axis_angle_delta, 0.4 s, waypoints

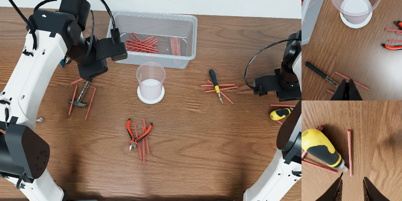R 383 -430 80, -1 -33 -94, 100 -1 -1, 24. L 379 143 215, 17 -31 -94, -95 -32 -6, 4. Camera 1 -2 858, 40 1 -91, 4 -100 0

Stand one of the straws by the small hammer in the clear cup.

right position: 0.0 0.0 0.0; rotation: 0.21 -0.75 -0.63 0.2; gripper: 2.4
left position: 3.0 -10.3 6.5; rotation: -0.88 -0.36 0.30 29.5; gripper: 0.0
